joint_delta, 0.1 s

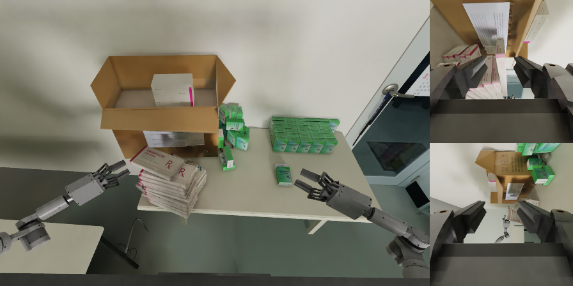R joints 84 -95 -46 -75 100 85 -19, 500 -302 310, 57 82 -1, 0 -1 -100, 55. L joints 90 69 -66 -51 2 -54 -116, 593 378 225, 67 -74 -4, 2 -3 100, 47. Torso joints 42. Base. Camera 105 -1 932, 67 0 -75, 1 -100 0

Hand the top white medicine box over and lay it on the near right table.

R500500500500500500500499 L487506502524495477502503 B500500499
